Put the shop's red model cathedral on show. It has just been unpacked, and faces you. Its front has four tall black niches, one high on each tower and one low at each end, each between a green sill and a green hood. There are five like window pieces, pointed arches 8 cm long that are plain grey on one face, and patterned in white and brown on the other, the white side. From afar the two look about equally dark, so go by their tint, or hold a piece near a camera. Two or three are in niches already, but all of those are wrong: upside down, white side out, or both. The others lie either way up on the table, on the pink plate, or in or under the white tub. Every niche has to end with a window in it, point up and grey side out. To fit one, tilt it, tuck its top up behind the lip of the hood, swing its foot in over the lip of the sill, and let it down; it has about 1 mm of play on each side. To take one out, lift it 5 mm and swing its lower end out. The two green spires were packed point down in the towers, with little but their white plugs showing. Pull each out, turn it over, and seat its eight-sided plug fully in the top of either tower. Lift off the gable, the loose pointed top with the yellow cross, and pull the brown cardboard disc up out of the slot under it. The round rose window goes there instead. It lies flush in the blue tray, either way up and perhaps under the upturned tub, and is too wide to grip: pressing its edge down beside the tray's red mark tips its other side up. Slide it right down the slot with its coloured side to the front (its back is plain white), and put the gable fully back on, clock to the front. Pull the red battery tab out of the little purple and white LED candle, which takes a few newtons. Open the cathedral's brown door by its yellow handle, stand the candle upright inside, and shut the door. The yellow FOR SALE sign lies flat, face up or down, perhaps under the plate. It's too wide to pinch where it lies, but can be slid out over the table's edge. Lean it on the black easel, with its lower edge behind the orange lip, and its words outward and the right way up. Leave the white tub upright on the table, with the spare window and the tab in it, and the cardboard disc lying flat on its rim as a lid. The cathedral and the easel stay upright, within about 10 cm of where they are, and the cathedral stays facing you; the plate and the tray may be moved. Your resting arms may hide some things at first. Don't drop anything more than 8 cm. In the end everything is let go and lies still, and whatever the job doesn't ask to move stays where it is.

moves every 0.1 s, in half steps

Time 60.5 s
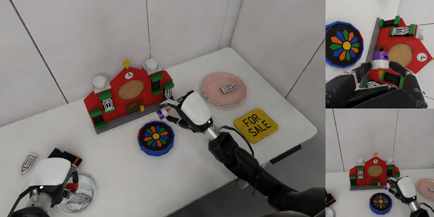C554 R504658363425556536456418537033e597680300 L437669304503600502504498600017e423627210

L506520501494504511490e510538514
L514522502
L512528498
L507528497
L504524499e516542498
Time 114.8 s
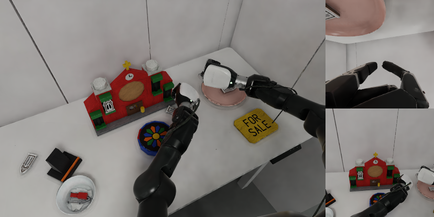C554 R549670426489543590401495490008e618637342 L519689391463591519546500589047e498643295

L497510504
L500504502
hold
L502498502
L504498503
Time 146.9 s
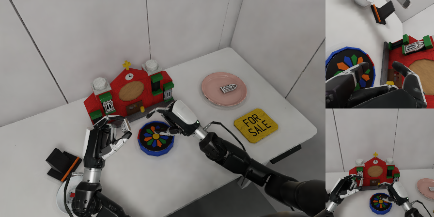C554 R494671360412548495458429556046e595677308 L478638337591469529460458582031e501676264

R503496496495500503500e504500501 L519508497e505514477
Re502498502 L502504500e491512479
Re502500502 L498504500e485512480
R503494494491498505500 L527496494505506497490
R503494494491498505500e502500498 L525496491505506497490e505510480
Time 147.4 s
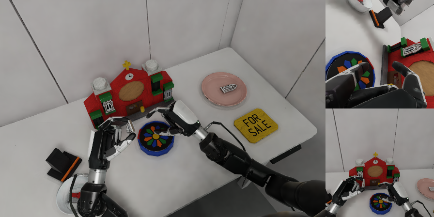C554 R494669359411545492459429558046e596677308 L480638336590466527460459582031e501678260

R502496498e502500498 L517496496e493512477
Re502500500 L506500501e485512476
R503492494491496507500 L527494494505506495490
R503492494491496507500e505502497 L525494493505506495490e501510478
R503498496e502500498 L519496497e491510477
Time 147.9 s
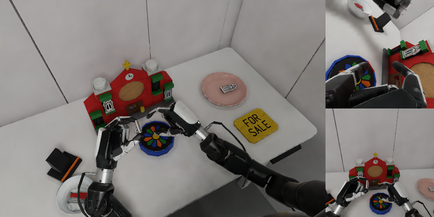C554 R494668357410542489460431560046e596678307 L486637336590461521462458582031e502680256

R505490493491498507500 L535494495505506495490
R505490493491498507500 L529496494505506495490
R506476485484492512500 L519496497e493508481
R509464477475488519500 L508496499e479510479
R514450474474486525500 L504504501
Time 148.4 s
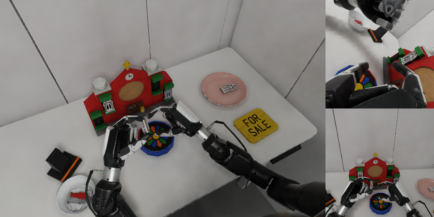C554 R496663354407530478463436568046e597678306 L490636335589458517464457583031e501681253

R516448474474486525500 L498504500
R518446474476484525500
R518446474476484525500e512500498 Le476506481
R518448476476482525500 Le471508478
R513452478477482523500 L502506498
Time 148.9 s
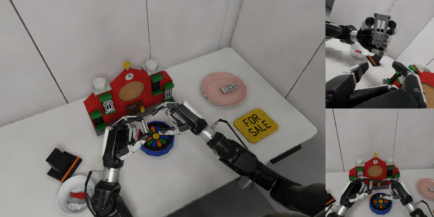C554 R499650348408502460466445576046e599679305 L490636335589459518464457582031e498682250

R509460481475482521500
R506466485473482518500
R494480487472484514500
R484490488472486510500 Le476504484
R478496487483492506500 Le474504484
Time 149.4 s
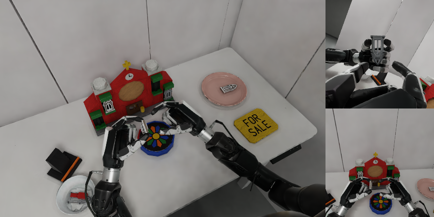C554 R500644344415481450461458582046e598679304 L490635335589458518463457582031e496682249

R479496489496496501500 L500506500
R481494491
R483494492e479504491
R481496489e479506489
R483496490
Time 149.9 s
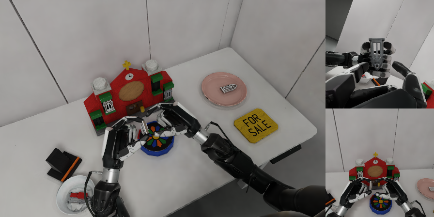C554 R496643342416480449460459582046e594680302 L490636335589459518464456582031e494683248

R489496494 Le481502489
R492498497 Le483502490
R496500499
hold
hold
hold
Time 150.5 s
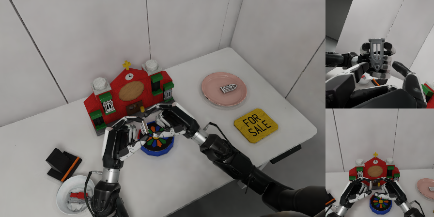C554 R495643342416480449460459582046e593680302 L490636335589459517464456582031e492683247

hold
hold
hold
hold
R491498493500504500500
R486496486500506500500
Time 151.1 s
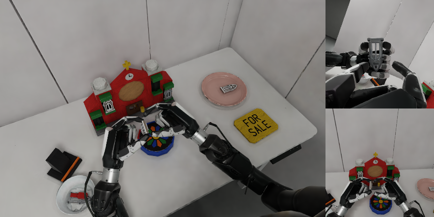C554 R494642342415480451462459583046e592680301 L490636335589459518464456582031e492683247

R485496480500504500500
R492500485
R493500491498502500500
R491500491500504500500
R488500486500504500500
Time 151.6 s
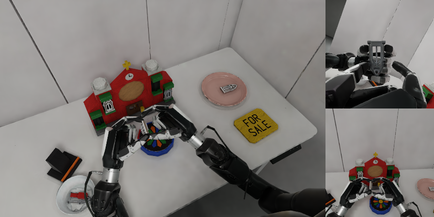C554 R491642339413481454465458584046e589681299 L490636335589459518464456582031e492683247

R488500484500504500500
R492500487
R495500491498500500470
R499502496498500500470
R500502498498500500486
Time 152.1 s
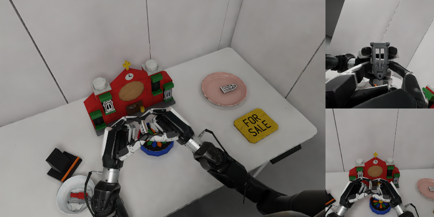C554 R489642337413481455466458584030e588682297 L489636335589458518463457582031e492683246

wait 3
R500500500500500500506
R500502500
hold
hold
R500500500500500500490 L502498500500500502528
L502498502500500502528
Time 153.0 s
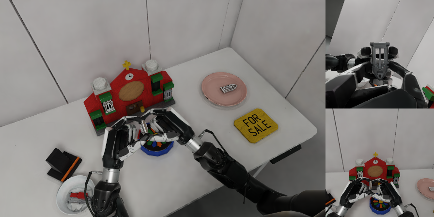C554 R490642337413481455466459584030e588682297 L489636335589458518463457582033e492683246

L484506498500500502516
L468512496500498500505
L464516495
L468512496
L477510495
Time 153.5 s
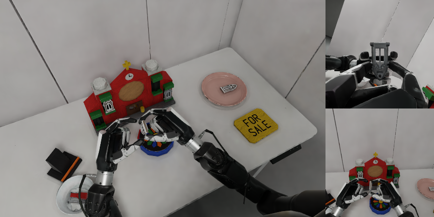C554 R490642337413481455466459584030e588682297 L484639334589459519463457582046e489683246

L480506495
L482504497
L484504498
L484504498
L484504498
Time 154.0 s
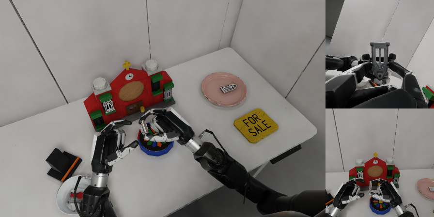C554 R490642337413481455466459584030e588682297 L481640333589459519463457582046e486682245

L488502498
L494500499
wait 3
L500496498
hold
hold
R505506509515502492490
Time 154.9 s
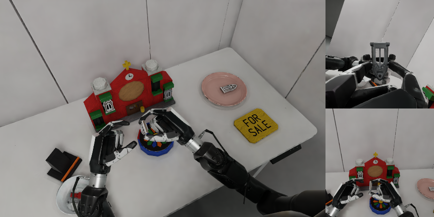C554 R490642337412482455466458584030e588681298 L479641333589459519463457582046e485682245

R507514519530504486490
R510516528537506483490
R510516530537506481490
R510514530537504481490
R510512530539504481490
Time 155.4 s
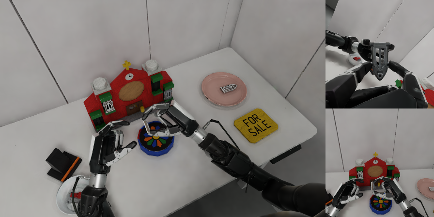C554 R492645343409507459463440571030e593678306 L479641333589459519463457582046e485682245

R510514530539504481490
R510514528537504483490
R510514530537504483490
R510514530537504483490
R510512530537504483490
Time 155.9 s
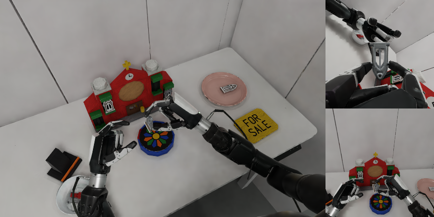C554 R494649349411532468455427552030e598673315 L479641333589459519463457582046e485682245

R512512530537504481490
R512512530537502481490e528464548
R512510532537502483490e527460550
R511512534539502483490
R512512532539502481490
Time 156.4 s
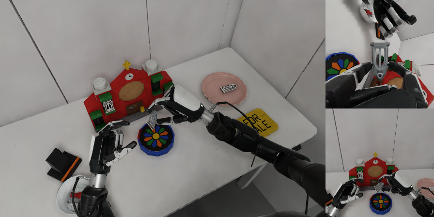C554 R496653356416552484445422529030e603666324 L479641333589459519463457582046e485682245

R512512532537502481490
R512510532537502483490e522454544
R512510532539502483490e524450546
R511514534539502481490
R513512536537502481490
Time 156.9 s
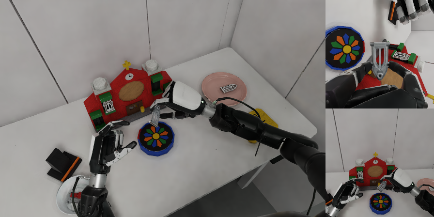C554 R498657362425566504434425505030e607657332 L479641333589459519463457582046e485682245

R513512536537502483490
R513510536537502483490e515450536
R513510534537502483490e515448536
R513512536539502481490
R513510538539502483490
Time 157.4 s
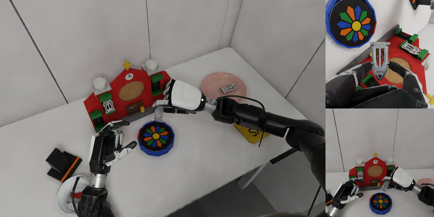C554 R501660370435571527424437484030e609649339 L479641333589459519463457582046e485682245

R513508538537502483490
R513506540537502483490e504456527
R513506540537502483490e502454527
R511506538539500481490
R509506536539500481490
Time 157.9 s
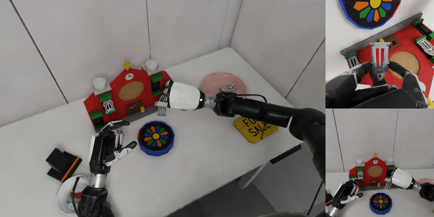C554 R503663378446568549416457467030e609641343 L479641333589459519463457582046e485682245

R509504536537500483490
R507504535537500483490
R505502535537500483490
R503502533536498485490
R501500533536498485490
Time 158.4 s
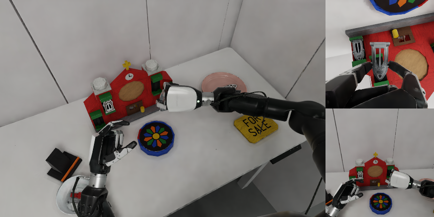C554 R504665384453558566412479457030e608637346 L479641333589459519463457582046e485682245

R498500530537498483490
R494496527537498483490
R490494525523500491490
R491494523508500497490
R489496519
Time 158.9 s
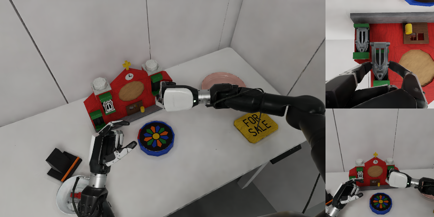C554 R503665391458546578412498453030e604633348 L479641333589459519463457582046e485682245

R490498517
R490498515
R490500513
R493502509
R495500505
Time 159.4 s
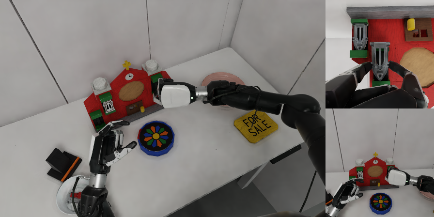C554 R501665394458546578412498453030e601633348 L479641333589459519463457582046e485682245

hold
hold
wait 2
R495504507
R490504515
R487502522
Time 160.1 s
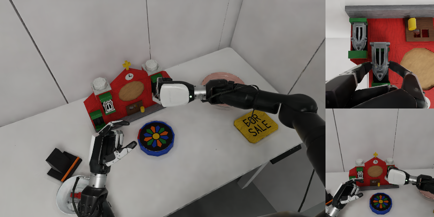C554 R500665396457546578412498453030e599633349 L479641333589459519463457582046e485682245

R485500522498500498490
R489488519502500500490
R496474514508500503490
R501472508511502506490
R503474507511502508490
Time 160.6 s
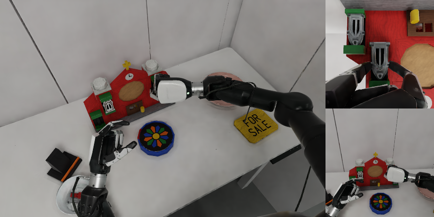C554 R498663398456543579412499452030e596632349 L479641333589459519463457582046e485682245

R501486508520500513490
R500496512532500517490
R500506512533502521490
R499508510533502521490
R499516506518502513490
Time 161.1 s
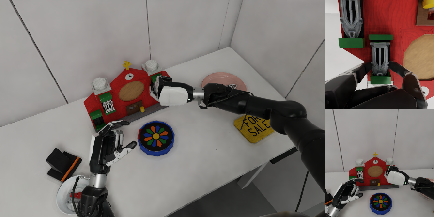C554 R498660401452516586413500451030e594638347 L479641333589459519463457582047e485682245

R501522504503502505490e487538480
R503516505500502502518e494528485
R505506509495504503518
R503504505498504502512
hold
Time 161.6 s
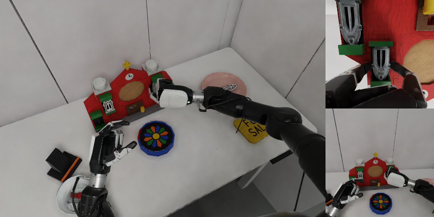C554 R497663401452513587413499452034e592643345 L479641333589459519463457582047e485682245

R504500503
R504500503
R505510497496502497515
R507520493493500495515
R488516482495498495509
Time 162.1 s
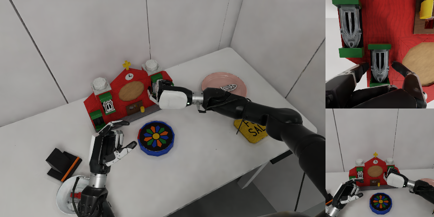C554 R497665400453516587412499452045e593643344 L479641333589459519463457582047e485682245

R475506480
R488498488e495518489
R507498497e508518489
R523494491
R527500478
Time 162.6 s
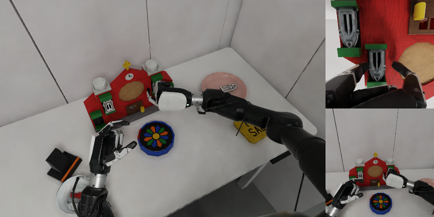C554 R497664397452517586412499452045e594646343 L479641333589459519463457582047e485682245

R525502469
R518504472
R515504478e526518486
R513504482e520518485
R512500486
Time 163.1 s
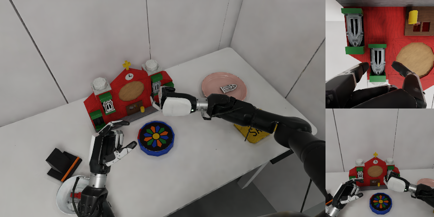C554 R500665392452517586413499452045e601649340 L479641333589459519463457582047e485682245

R512500486
R512500488
R512502488
R507502493
R505502497
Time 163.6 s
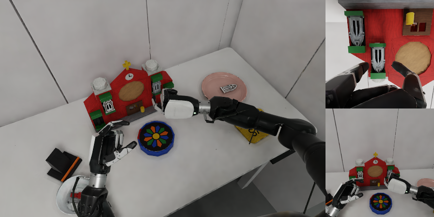C554 R502665389452517586413498452045e603650339 L479641333589459519463457582047e485682245

hold
hold
R476500486 L482506497495494503500
R450500471500498500500 L464512495491486507500
R431498458498496500500 L455514490489480509500
R422496451496494499500 L449518489487478508500
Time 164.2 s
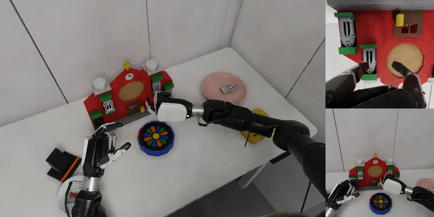C554 R495665386453519586412499453045e598651339 L474642332589464528458459581047e483683242

R422494453498494500500 L447520486487478508500
R430492456 L449520489489478507500
R430494456498496500500 L447520486489478507500
R428496455496498499500 L447522488487478506500
R431496456496496499500 L449520489489480507500
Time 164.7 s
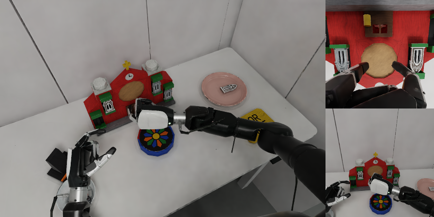C554 R479664376452521585413498451045e587652338 L462647330584473547446464576047e481683236

R432494454496496497500 L449518487489480507500
R431494456 L447520486489480509500
R433494456498498498500 L449518487489480509500
R436494465498500498500 L469512492493488505500
R446496480497502495500 L488504496
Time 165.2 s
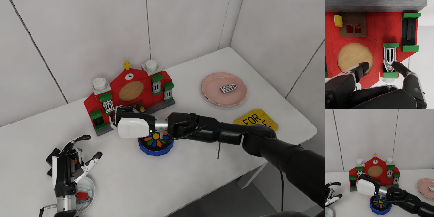C554 R465664368452524585413498451045e575653336 L452650328578481559438466571047e478683233

R455494488497504495500
R463494491
R475494492
R483496504
R488498510
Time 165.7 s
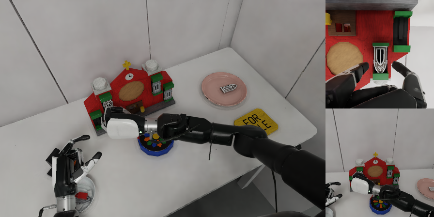C554 R459663368455526585412500453045e568651335 L451650327578481559438466571047e478683233

R490498515
R490496513
R488494512
R488492514
R491492509
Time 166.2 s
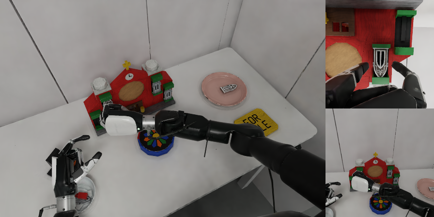C554 R458664370455526585412501453045e566649335 L451650328578481559438466571047e478683233

R493492503
R496494499
R496496497
R498496498
R498496498
R498496498
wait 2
R495496509
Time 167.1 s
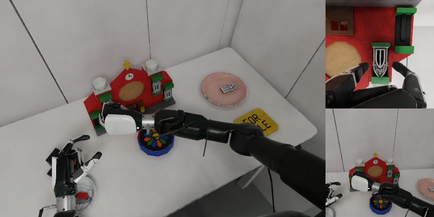C554 R457663371454526585412501453045e565649335 L451650327578481559438466571047e478683233

R490496515
R489496521
R494498513
R494498511
R494498513
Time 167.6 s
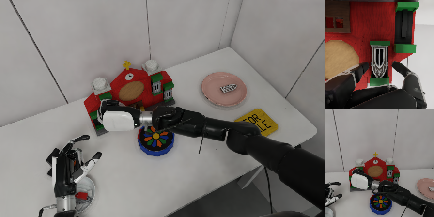C554 R455663374454526585412500452045e562647335 L451650327578481559438466571047e478683233

R492498515
R492498517
R494500511
R497500506500500502461
R500500502500500502461
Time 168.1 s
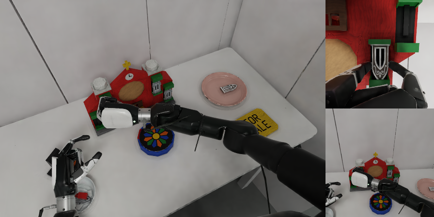C554 R454662376454525585412500452030e560645335 L451650327578481559438466571047e478683233

R502502502500500500482
R502502502500500500486
R502502502500500500486
R502502500500502500486
hold
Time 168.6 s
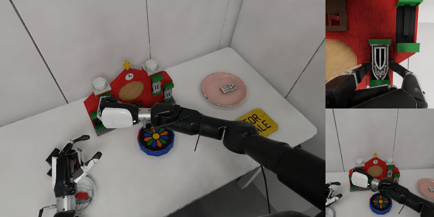C554 R454662376454525585412500452029e559646335 L451650327578481559438466571047e478683233

hold
hold
hold
R500502502500500498520
R502504502500500498520
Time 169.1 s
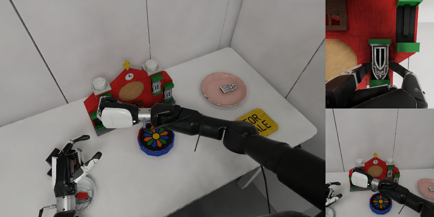C554 R454662376454525585412499453029e560646335 L451650327578481559438466571047e478683233

R500508500500500498514
R500514498500500498505
R500512498500500498470
R500508498500500500470
R500504500500500500486
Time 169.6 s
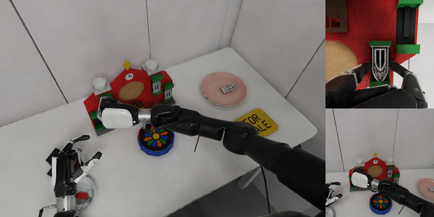C554 R454663376454525585412499453030e559646334 L451650327578481559438466571047e478683233

R500504500500500500486
R500504500500498500486
hold
hold
R500494502
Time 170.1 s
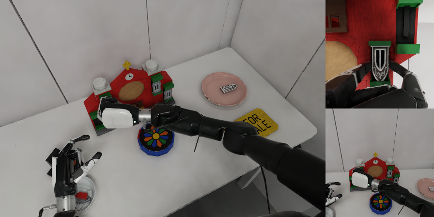C554 R454663376454525585412499453029e559646334 L451650327578481559438466571047e478683233

R501484504
R502484502
R500486502500500500490
R503490496489500494490
R503492490477500489490
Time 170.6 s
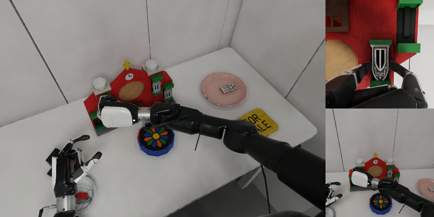C554 R454662376456531584411500454029e560645336 L451650327578481559438466571047e478683233

R506492485470498484490
R505492482470496484490
R502500484479496489490
R498510488489496494490e500480512
R497520490492496497490e501484510
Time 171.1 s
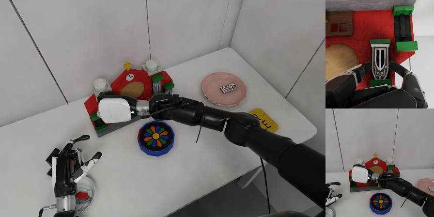C554 R455662375459550576411498454029e560640338 L451650327578481559438466571047e478683233

R501528492497496493490
R508524485497498493490
R513524480497498493490
R516524474497498495490
R514526470497496495490e521498511
